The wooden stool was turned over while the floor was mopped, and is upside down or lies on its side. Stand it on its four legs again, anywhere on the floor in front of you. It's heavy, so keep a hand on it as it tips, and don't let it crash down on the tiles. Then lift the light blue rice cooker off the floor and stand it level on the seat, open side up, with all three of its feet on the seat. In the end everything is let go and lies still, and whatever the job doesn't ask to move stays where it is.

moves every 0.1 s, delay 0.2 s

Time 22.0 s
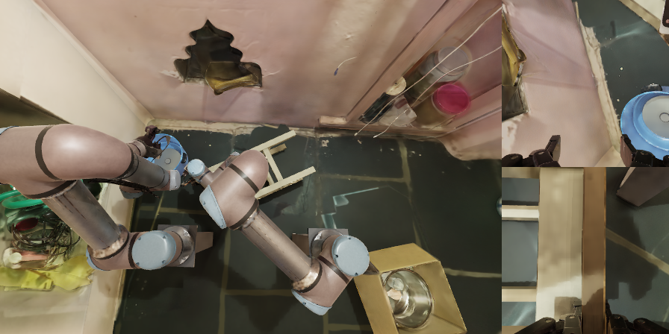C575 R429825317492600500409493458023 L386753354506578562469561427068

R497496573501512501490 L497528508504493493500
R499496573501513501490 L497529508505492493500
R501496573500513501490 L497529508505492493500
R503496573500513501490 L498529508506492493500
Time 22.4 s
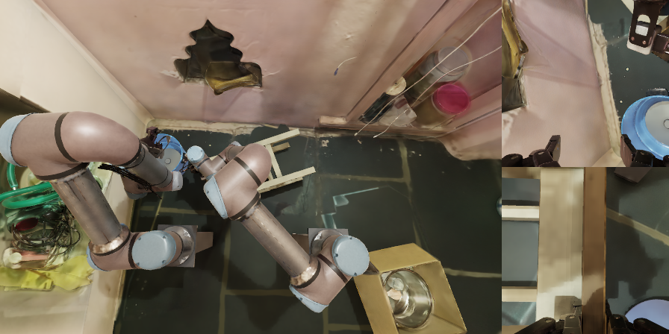C575 R428825333493600501406493468023 L385759356506576565477564427068

R505496573500513500490 L498528507506492492500
R506496572501513500490 L498528507506492492500
R507499570501512500490 L498528506506492491495
R506501569501512499490 L498528506507492491495
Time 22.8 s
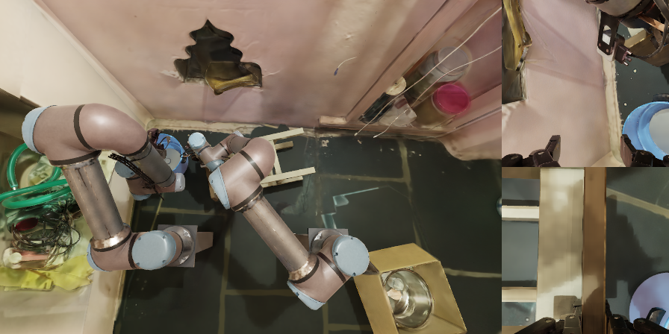C575 R429826350493600501403493478023 L384766358506572569486569429068

R503508561500510498490 L498527505507493491495
R500513554499508498490 L498527504507493491490
R497516542498506497490 L498525503507493491500
R494518532498504497490 L498525502506493491500
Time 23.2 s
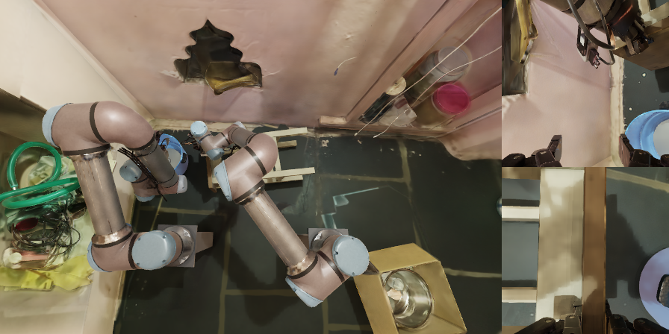C575 R430827365494600502401494487023 L384773360506568573496573432063

R494516524498502497490 L499523502506494491500
R494513517499501498490 L499522501506494491504
R495508512 L500520501505495492505
R496504508 L500519500505495493505
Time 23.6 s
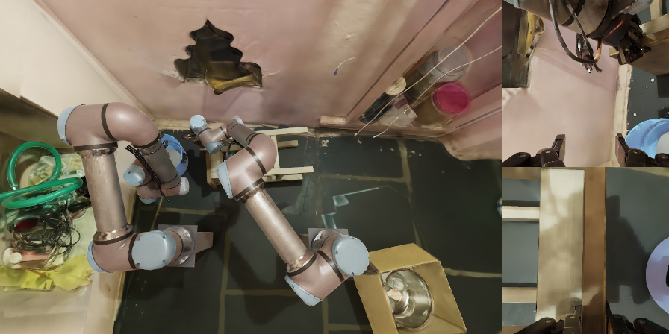C575 R430832373497600500400497491023 L383778360507563577505577436057

R497501505500501500517 L500516500504496494505
R498498504500501500517 L500514500503497495500
R499498503500501500517 L500510500502498496500
R499497503500500500517 L500506500501499497500
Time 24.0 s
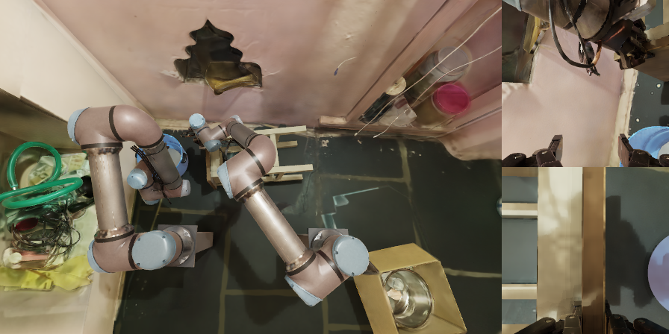C575 R429834374498600499400498491023 L383783361507560580512579440063

R500498501500500500511 L500504500
hold
hold
hold
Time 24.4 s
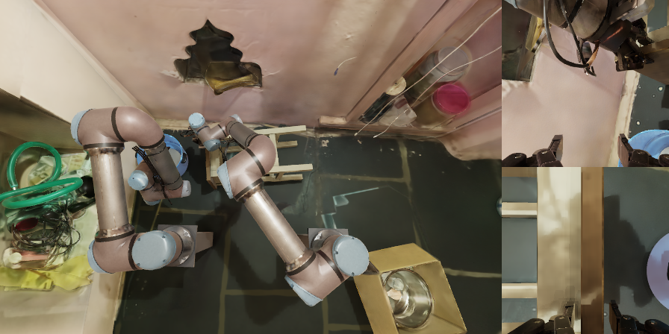C575 R428834375498600499400497492040 L383785361508558581515579441063

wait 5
R500500495
R501500488
R502501474
R503501462
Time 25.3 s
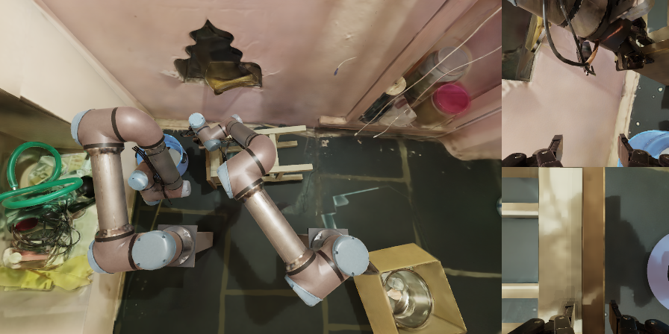C575 R429834375498600499400498492040 L383785361508558581516579441063

R503502455
R504502453
R503503459500499500495
R502503465500499500495
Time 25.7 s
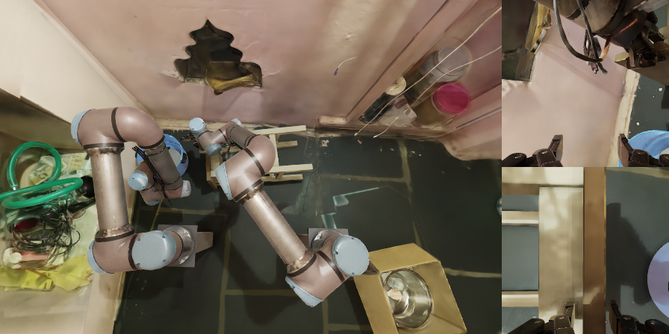C575 R429834367498600499400497492040 L383785361508558581516579441063

R501502476500499500460
R500502485500500500460
R500501491500500500465
R500501495500500500466
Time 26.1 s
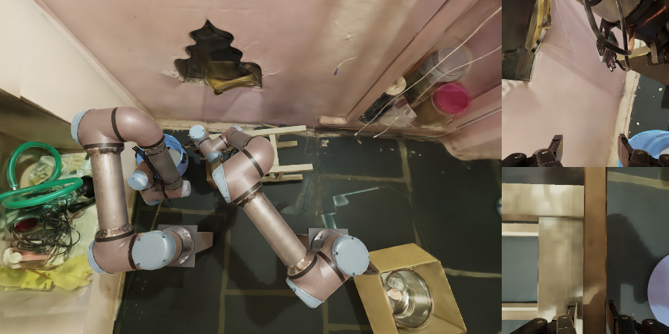C575 R430834359497600499400497491036 L383785361508558581516579441063

R501501497500500500477
R500501498500500500477
R500501498500500500477
R500501498
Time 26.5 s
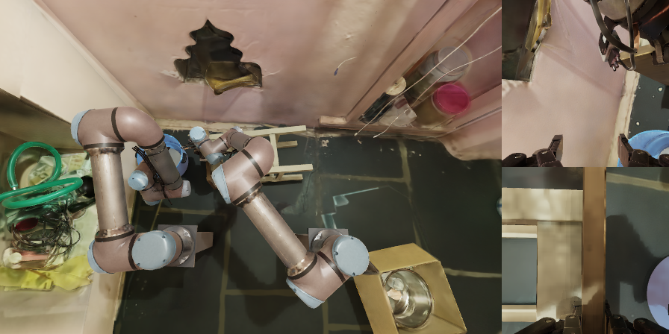C575 R430834358497600500400497491023 L383785360508558581516579441063

R500501498
R500501498
R500501498
R500501498
R500501498
R500501498
R500501498
R500501498
R500501498
R500501498
R500501498
R499500499 L501503500501499499500
L502506501501499497500
R499498499 L503511502502498494500
R499497499 L504516503502498492500
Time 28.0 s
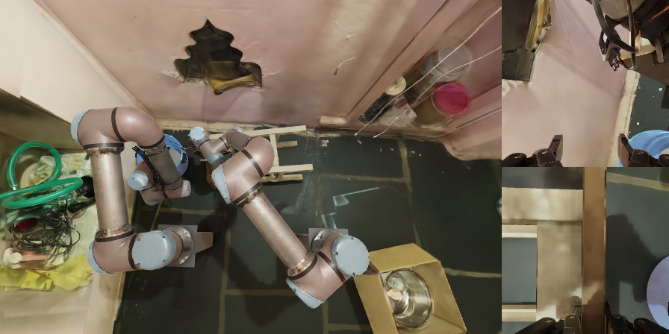C575 R430834358497600500400497491023 L383785361508558581516579441063

R500495499 L506520503503497490500
R501494500 L506523504503497488500
R502491500500500501490 L508526504504496487500
R504488501 L509529505505496485500
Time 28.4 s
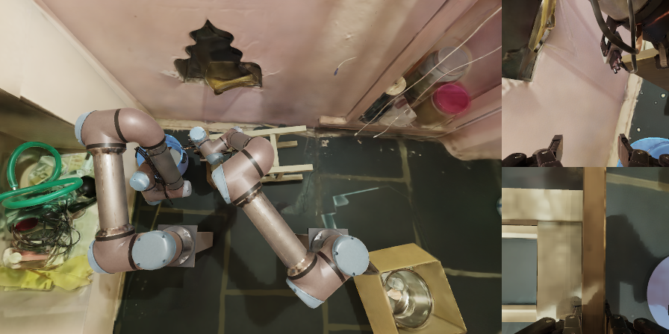C575 R430834357497600500400497491023 L384788362510556582521579443063

R506482503500500503490 L511531505506496484500
R508477506500501504490 L512533505506496484500
R511471506500500505490 L514535504507496484500
R514466506500500506490 L515536504507497484500
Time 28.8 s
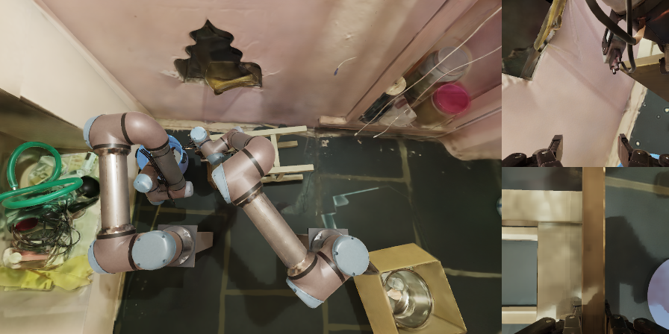C575 R432833356497600499400496491023 L387794363514551585533578447063

R519460506500500508490 L518538504508497484500
R523455506500500509490 L519539504509498484500
R528449507500500510490 L522540504509498485500
R532444507500500511490 L524541503510498485500
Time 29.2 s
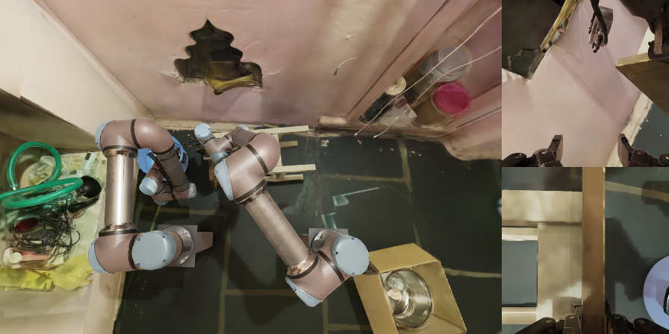C575 R435826357492600498401492491023 L390802364518544588544576453063

R537439507500500512490 L527542502510498486500
R542435508500501513490 L529543501511498487500
R547433508500501514490 L531543500511499488500
R551432508500501514490 L533543499512499489500
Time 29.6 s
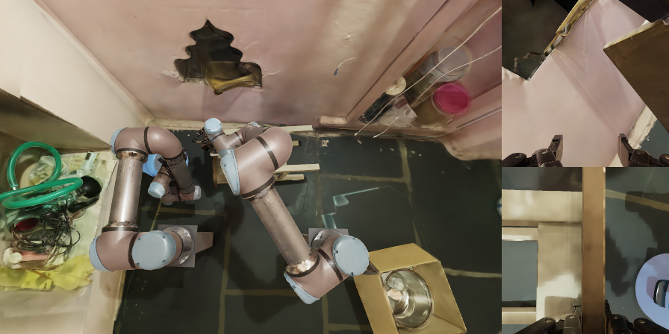C575 R443814358484599497402483491023 L396812366521534592554574460063

R554433508500500515490 L536543498512499490500
R556433508500500515490 L537542497512499490500
R558435508500500515490 L539540496512499491495
R560436509500500515490 L540538495512500491500
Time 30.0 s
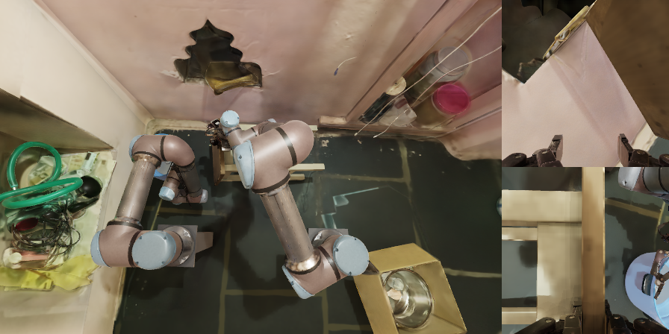C575 R455798359472596496404472492023 L404822366523523595562572468063

R562438509500500515490 L541534494513500492495
R564440509500500515490 L542531493513500492490
R566443509499500514490 L544525493514501493500
R567445508499500514490 L546520493515501493500
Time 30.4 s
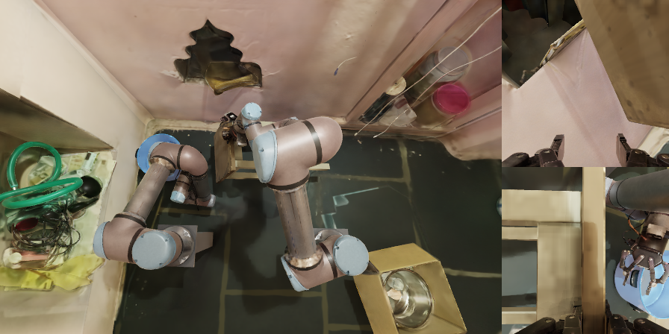C575 R470784361461592495408461492023 L413831366524511597567570476059

R565450508499500514490 L548511493517502493500
R563453508500501513490 L551503493518503492500
R557459507500501512490 L553493491520504492500
R552464507500501511490 L555485489522504492500
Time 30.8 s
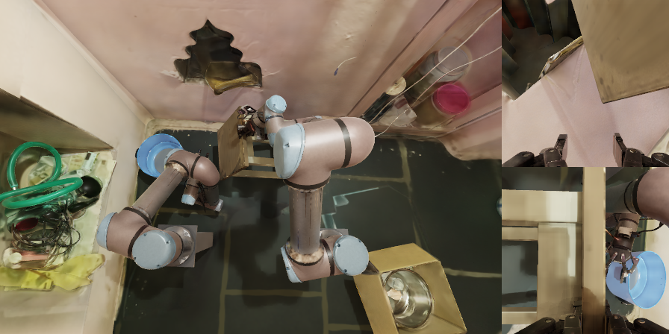C575 R486771362451587494413450493023 L425835365525497597571569484053

R544470506500500509490 L556479485523505493500
R538475505500500508490 L556475481524505493500
R530480505500500506490 L554473478524505494500
R524484504500500505490 L552473476523505495500
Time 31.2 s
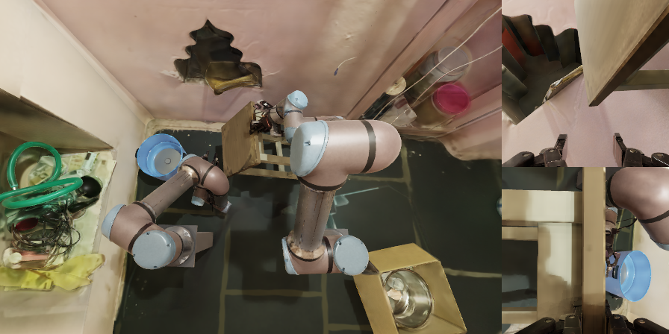C575 R499763363443582494418443493023 L438832363527478594575566494053

R516489504500500504490 L545476476520504496500
R510492503 L539478477517504497500
R505495503 L527485483512503498500
R502496502 L517491488508502499500
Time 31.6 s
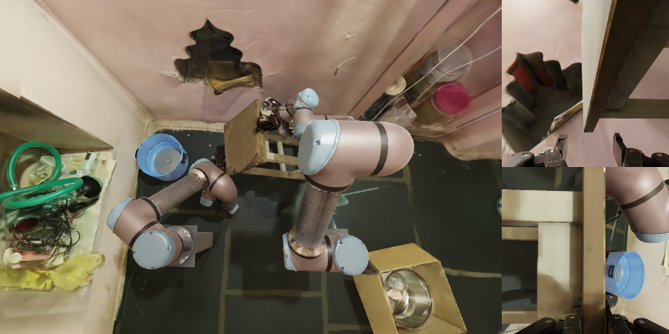C575 R505759364440580494421439493023 L451825358530459586577563503053

R501497502 L508496493504501499500
R500497502 L503499496
R500497502 L500500497
R500497502 L499501498
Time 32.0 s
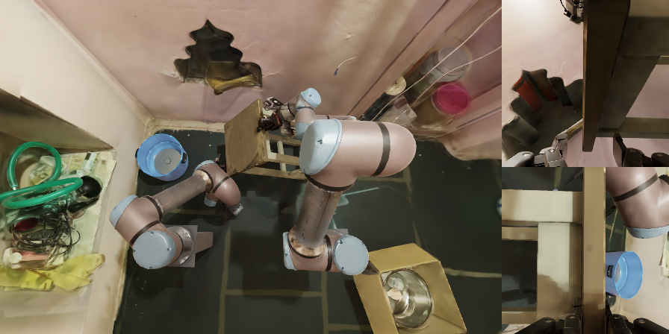C575 R506759364439579494421439493023 L456822355531452582578562506053

R500497502 L499501499
R499498502
R499498502
R499498502
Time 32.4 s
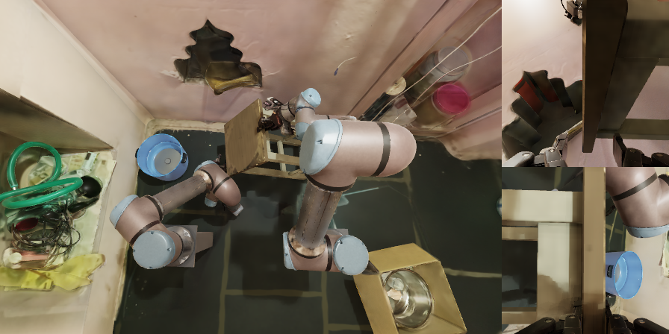C575 R506759364439579493421439493023 L456822354531452582579561507053

R499498502
R499498502 L504495504501500500500
R499498502 L508490508502501500500
R499498502 L516481515504502500489
R499498502 L523471522505503500489
R499498502 L523471523505504500485
R499498502 L521472521505503500485
R499498502 L515480516503502500460
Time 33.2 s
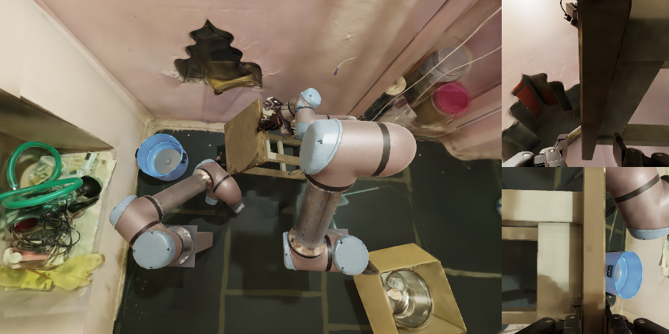C575 R506759364439579493421439493023 L459819357532450580579561507050

R499498502 L510487510502502500460
R499498502 L506492506501501500461
R499498502 L503495504501501500462
R499498502 L502497502501500500473
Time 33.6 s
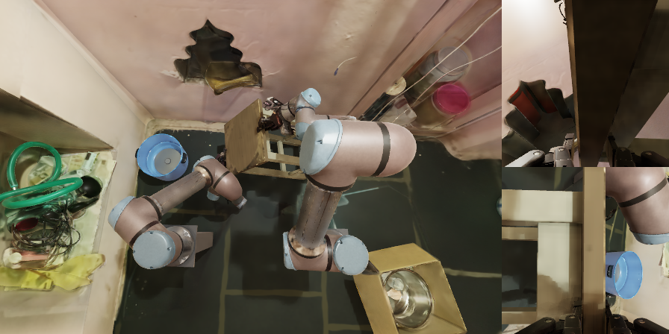C575 R506759364439579494421439493023 L463814361534448578579561507033

R499497502 L502497502501500500476
R499497502 L502497502500500500476
R499497502 L502497502500500500476
R498497502 L502497501
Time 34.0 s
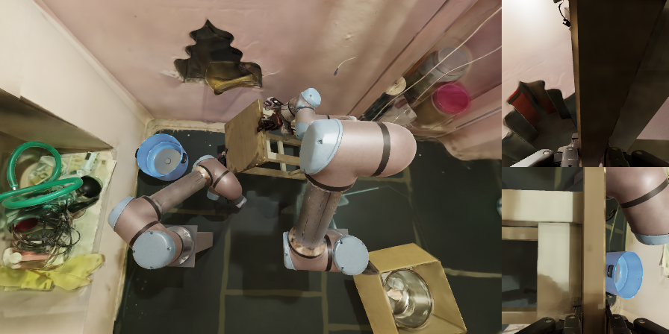C575 R506759364439579494421439493023 L463814361534448578579562507024

R498498501 L502498501
R498498501 L501498501
R498498501 L501498501
R498498501 L501498500
R498498501 L501498500
R498498501 L502498500
R498498501 L501498500
R498498501 L501498500
R498498501 L501498500
R498498501 L501498500
R498498501 L501498500
R498498501501500500523 L501498500
R498498501501500500523 L501498500
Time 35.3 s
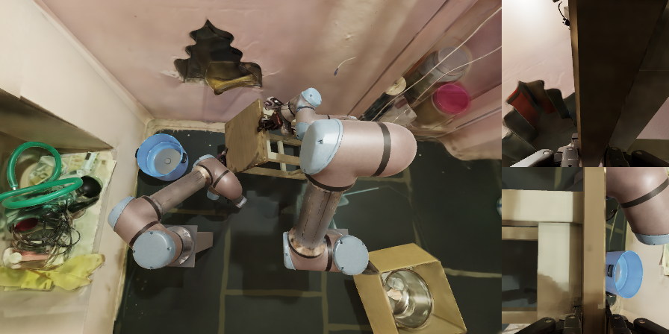C575 R507758364439579494421439493023 L463813361534448578578562507024

R498498501501500500523 L501498500
R498498501500500500523 L501498500
R498499500500500500516 L501498500
R499501500 L501498500
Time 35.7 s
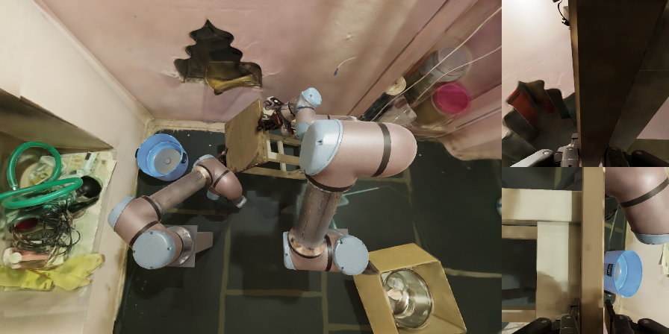C575 R506758364439579495421439493037 L464813361534448578578562507024

L501498500
L501498500
L501498500
L501498500
L501499500
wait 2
R504495500 L503498500
R509489500 L504497499500500501490
R520475502500500500506 L509492500500500502490
R530462503500500500506 L513487500500500504490
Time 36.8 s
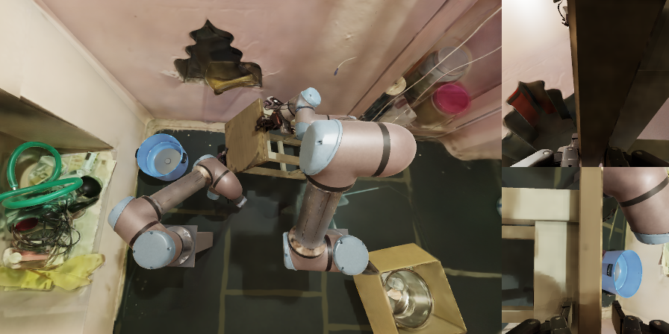C575 R506758364439579494421439493046 L464813361534448578578562507024

R548451509500503500507 L519479501500500506490
R564442514500507500507 L525473502500500507490
R583439522501512500509 L532466502499500509490
R597439528501517500508 L538460503499500510490
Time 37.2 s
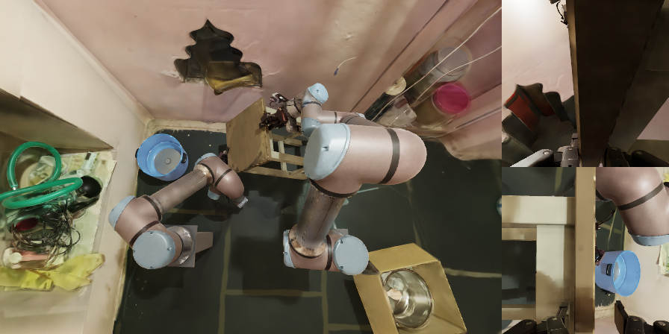C575 R513751365439579494421438494052 L466810362535448578577564507024

R608439529501520500508 L545454503499500512490
R614440529501522500507 L552450504499500514490
R618441526500523500500 L559446505499500515490
R620442523500523500500 L564444505498500516490
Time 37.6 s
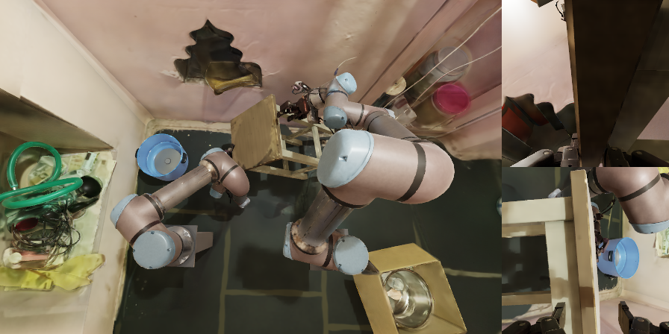C575 R534736371438579502421438504060 L475801362539452578572569507024

R624448517500524500500 L569445506498500517490
R627455513500524499500 L572446506498500517490
R630464507500525499500 L575448506498500518490
R632471502500525499500 L577450506498500518490
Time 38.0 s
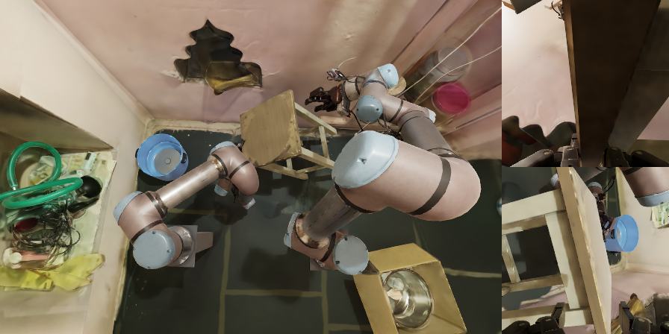C575 R563723377440579514424438519061 L490787364545458579562578506024

R634479495500525499500 L579454506498500518490
R635485490501525500500 L581457506498500518490
R635492483501525500500 L582460506498500518490
R634497478501526500500 L584463507498500518490
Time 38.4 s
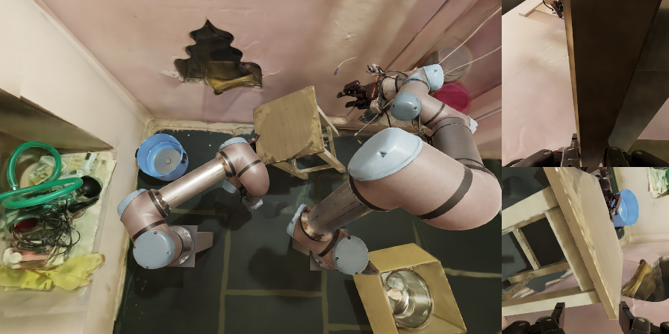C575 R594716378444579526429439534061 L508775365550466579550586505024

R632506472500525500500 L586467507498500518490
R630513466500525500500 L587470507498500518490
R628521461500525500500 L588474507498500518490
R626527457500524500500 L588477507498500518490
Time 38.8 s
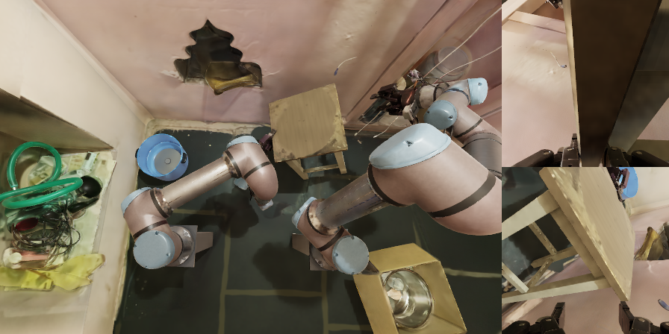C575 R626715374451579537438438548061 L529765367555474580538593504024

R621535452500524500500 L588481508498500518490
R617542448500523500500 L588484508498500518490
R613548443500522500500 L583488507498500517490
R610552440500522499500 L578491507498500516490
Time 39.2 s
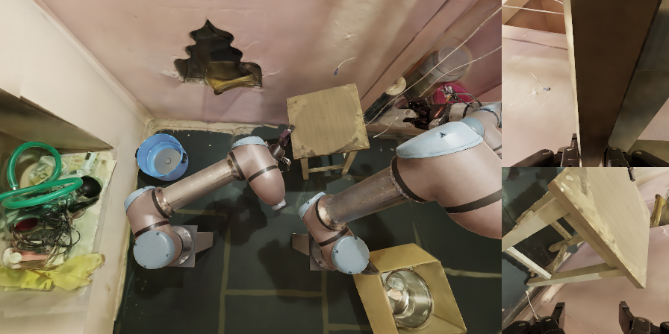C575 R657722364459579546449438560061 L550758369558483580524597503024

R607554435500522499500 L568495506498500514490
R604554431500521499500 L560497505499500512490
R601554427500521500500 L550499505499500510490
R599553424500521500500 L543501504499500509490
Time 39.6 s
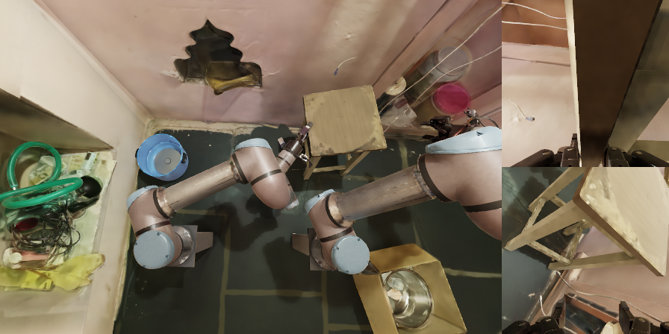C575 R683734350469579553460439568061 L569755370560492580512599501024

R596548419500521500500 L534502503499500508490
R593543415500521500500 L528503503499499506490
R585535417500520500500 L522503502499499505490
R577528419500518500500 L518503502499499504490
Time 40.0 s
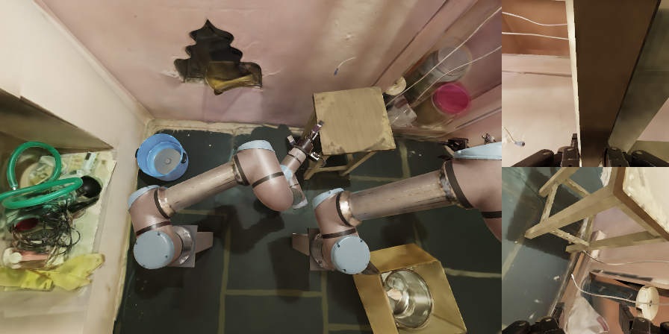C575 R707746332478579557473439574061 L581754371560497580504600501024

R565522429500516500500 L512504502500500503490
R556517438500513499500 L507504501
R543512452500510499500 L503504501500500502522
R533509463500508499500 L501504501500500501522
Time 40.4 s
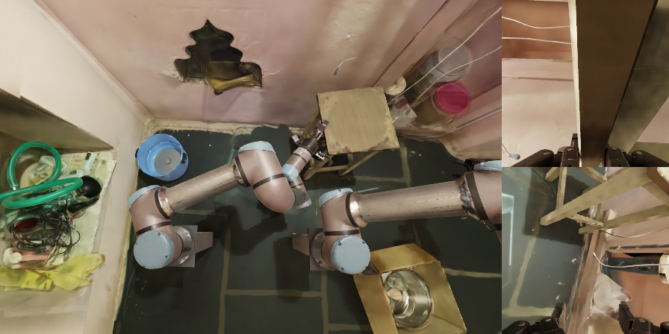C575 R726754313487579560485439578061 L585754372560499580501600500024

R521505476500505500500 L500504501500500501522
R513503485500503500500 L500504501500500501522
R507501492 L500505501500500501521
R504500496 L499505501
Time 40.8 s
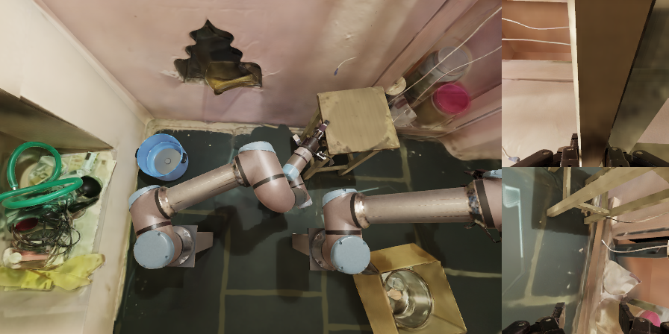C575 R735757303492579561490439578061 L586754372560499580501600501033

R502500498 L499505501
L498506500
L498504500
L499502500
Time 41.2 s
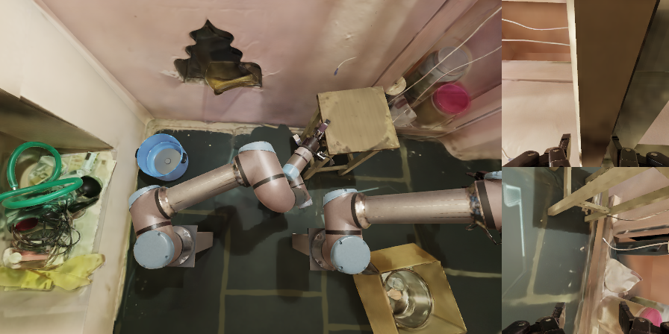C575 R736757302492579561491439579061 L586754372561499580501600501046

hold
hold
hold
hold
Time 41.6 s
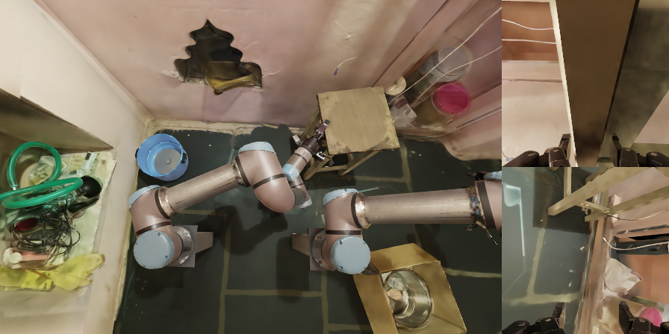C575 R736757302492579561491439579061 L586755372560500580500600500046

L493499499
L486499499
L468498499500499500506
L454496500500499500506
L434496515500497504509
L420497530500496507509
L406498547500494511507
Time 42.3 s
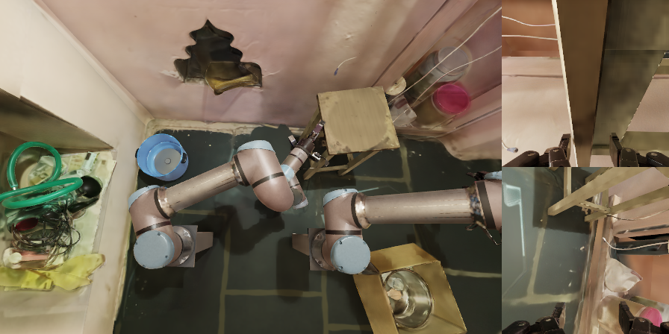C575 R736757302492579561491439579061 L579756372560500580499600500048

L397499560500492514500
L390499565499491517500
L385500567498490518500
L381501564497490519500
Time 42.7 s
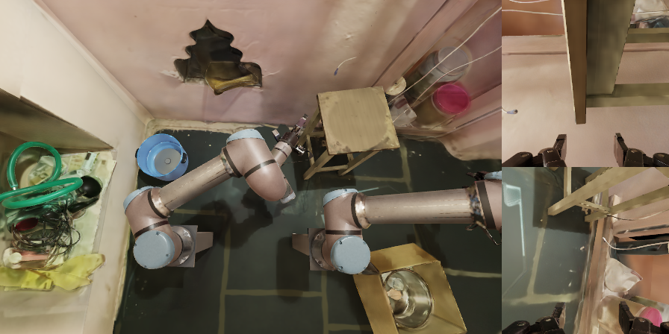C575 R736757302492579561491439579061 L558756382556505583491600500055

L378502561497489519500
L375503555496489519500
L372504551495489519500
L370505544494489519500
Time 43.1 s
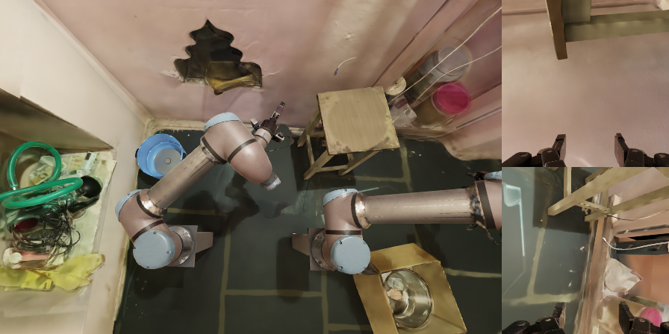C575 R736757302492579561491439579061 L530757398547515587475597496056

L368506539493489519500
L366508531493489518500
L365509525492489518500
L364511517491489518500
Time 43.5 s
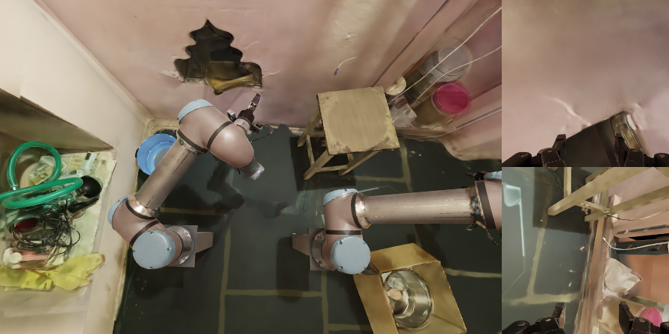C575 R736757302492579561491439579061 L498759409535526590460591489056

L363513511490489518500
L363515503489489517500
L363517497489489517500
L364519489488489516500
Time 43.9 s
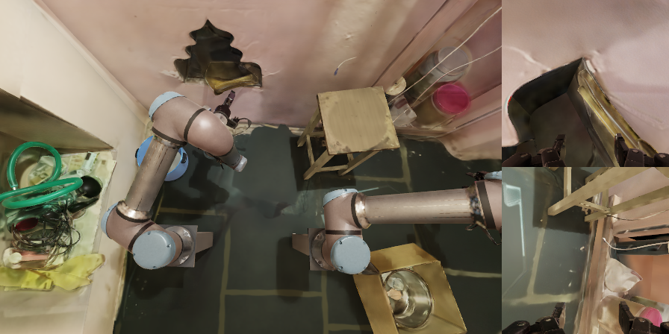C575 R736757302492579561491439579061 L465762414521537590448583478056

L365521483487489516500
L367523475486489515500
L369525469485489515500
L372527461484488514500
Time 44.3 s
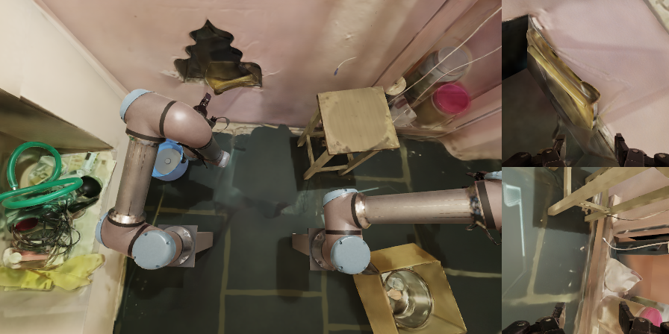C575 R736757302492579561491439579061 L432767413507548587440572465056

L374529455484488514500
L377532447483488513500
L380534441483488512500
L385536434482488512500
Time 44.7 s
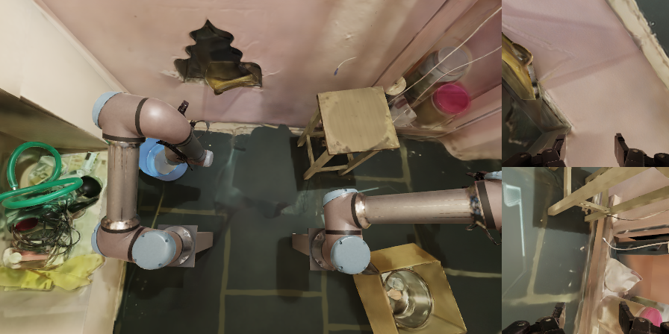C575 R736757302492579561491439579061 L401774404492559580436558450056

L388537429481488511500
L394540422480488510500
L398543417480488509500
L404546410479488508500
